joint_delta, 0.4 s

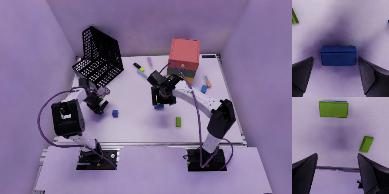R joints 45 98 90 -66 13 40, 255 -69 149, 34 2 -94, 7 -100 0, 74. L joints 11 95 56 -41 17 55, 295 342 27, 24 -25 -94, -71 -70 1, 82. Camera -185 8 952, 52 2 -86, 0 -100 -2

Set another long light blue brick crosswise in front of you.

R500500500500500500501 L497499487508497493500
